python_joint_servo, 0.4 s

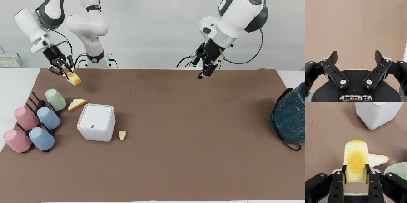R joints -12 -44 -19 -166 33 129 -96, 350 -455 157, 39 49 -78, 78 -62 0, 31. L joints -26 -18 3 -122 -19 112 71, 451 176 289, 3 -34 -94, -100 -8 0, 87. Camera 1057 -55 879, -59 4 -80, 2 100 3
right.servo_j([-0.209, -0.767, -0.326, -2.895, 0.571, 2.250, -1.678])
right.gripper.move(0.031)
left.servo_j([-0.454, -0.312, 0.046, -2.135, -0.329, 1.961, 1.244])
left.gripper.move(0.087)

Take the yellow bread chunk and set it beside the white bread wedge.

right.servo_j([-0.162, -0.639, -0.400, -2.943, 0.638, 2.383, -1.827])
right.gripper.move(0.000)
left.servo_j([-0.454, -0.312, 0.045, -2.135, -0.329, 1.961, 1.244])
